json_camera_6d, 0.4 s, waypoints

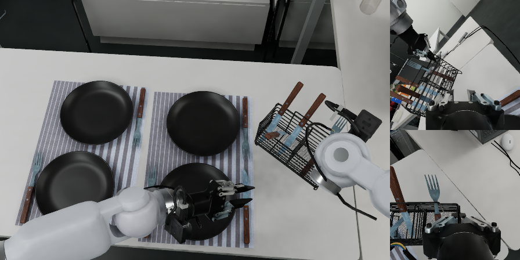R 344 69 997, 29 10 95, 75 59 -29, 3. L 129 151 989, 85 -7 51, -13 93 35, 30. Camera 1102, 0 -44 -90
{"right": {"position": [0.344, 0.069, 0.997], "rotation": [0.594, -0.799, -0.095, 0.751, 0.593, -0.290], "gripper": 0.003}, "left": {"position": [0.129, 0.151, 0.989], "rotation": [0.503, 0.368, -0.782, -0.132, 0.927, 0.352], "gripper": 0.030}}

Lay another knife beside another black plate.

{"right": {"position": [0.344, 0.069, 0.998], "rotation": [0.593, -0.800, -0.094, 0.752, 0.592, -0.290], "gripper": 0.000}, "left": {"position": [0.124, 0.125, 0.981], "rotation": [0.364, 0.078, -0.928, 0.260, 0.948, 0.182], "gripper": 0.031}}
